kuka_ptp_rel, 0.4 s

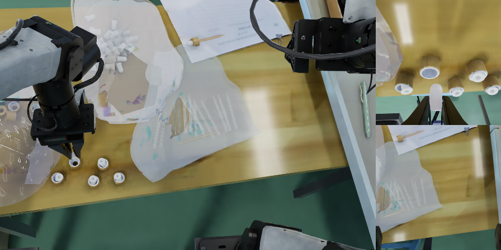R joints -13 78 98 -84 -5 -12, 278 -299 314, 46 -1 -89, 1 -100 2, 98. L joints -29 107 71 -71 15 -31, 207 87 62, -37 -9 -92, 10 -99 6, 13. Camera -1 -6 719, 36 -18 -91, -7 -98 17

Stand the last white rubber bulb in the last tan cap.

L: PTP_REL {A1 0.02, A2 4.13, A3 -0.01, A4 -0.04, A5 -0.15, A6 0.04}
L: GRIP(7.5)
